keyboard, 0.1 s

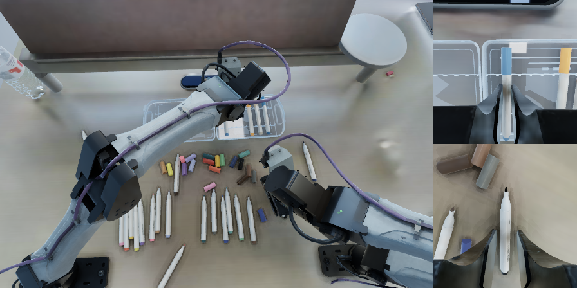R 164 627 91, -24 87 43, 88 1 47, 26. L 35 615 338, -3 79 61, 100 -1 6, 11. Camera 646, 1 94 35, 100 -1 0

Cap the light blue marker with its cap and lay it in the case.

R> x1 L> r1 x11
